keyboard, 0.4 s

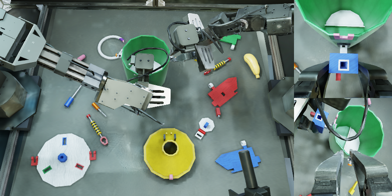R 69 657 450, -68 73 5, -27 -31 91, 10. L -18 765 380, 1 87 50, 100 1 -3, 44. Camera 836, -1 90 44, 100 1 0

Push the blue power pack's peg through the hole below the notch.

R> a10 r14 w34 i3 q13 j5 x2 L> w1 x44
